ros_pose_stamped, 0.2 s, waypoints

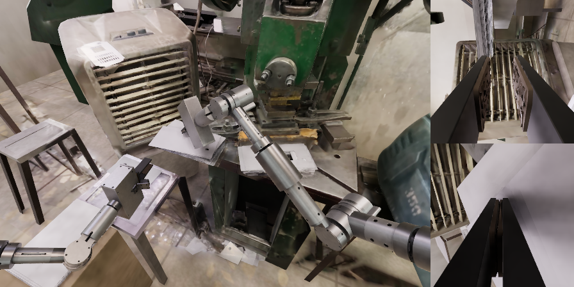R 673 104 79, 60 39 -70, -58 -38 -72, 0. L 551 225 33, 95 -30 -3, -3 2 -100, 17. Base. Head 0 42. Camera 82 -2 544, 74 0 -67, -1 -100 0
right_pose: {position: {x: 0.6731, y: 0.1042, z: 0.0789}, orientation: {x: -0.810, y: 0.438, z: -0.185, w: 0.343}}
right_gripper: {position: 0.0000}
left_pose: {position: {x: 0.5506, y: 0.2255, z: 0.0328}, orientation: {x: -0.420, y: 0.583, z: -0.559, w: 0.415}}
left_gripper: {position: 0.0168}
base: {forward: 0.0000, left: 0.0000, turn_left: 0.000}
head: {pan: 0.000, tilt: 0.731}

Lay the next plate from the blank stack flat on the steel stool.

right_pose: {position: {x: 0.6704, y: 0.1048, z: 0.0770}, orientation: {x: -0.813, y: 0.436, z: -0.180, w: 0.342}}
left_pose: {position: {x: 0.5510, y: 0.2200, z: 0.0365}, orientation: {x: -0.418, y: 0.580, z: -0.560, w: 0.418}}
left_gripper: {position: 0.0165}
base: {forward: -0.0001, left: 0.0002, turn_left: 0.000}
head: {pan: 0.000, tilt: 0.730}
